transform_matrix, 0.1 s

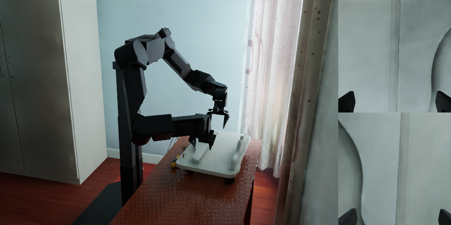R 451 -138 144, -2 35 -94, 100 -1 -2, 74. L 468 137 149, -1 -34 -94, -100 3 0, 75. Base. Camera 764 -1602 863, -30 89 -34, 95 31 0
right matrix: 0.021 1.000 -0.017 0.451 0.938 -0.014 0.346 -0.138 0.345 -0.024 -0.938 0.144; gripper: 0.074
left matrix: -0.026 -1.000 -0.007 0.468 -0.942 0.026 -0.336 0.137 0.336 -0.002 -0.942 0.149; gripper: 0.075
base: 0.000 0.000 0.000

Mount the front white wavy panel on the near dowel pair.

right matrix: 0.032 0.999 -0.008 0.446 0.934 -0.027 0.357 -0.137 0.357 -0.019 -0.934 0.146; gripper: 0.075
left matrix: -0.028 -1.000 -0.007 0.460 -0.941 0.029 -0.338 0.136 0.338 -0.003 -0.941 0.149
base: 0.000 0.000 0.001
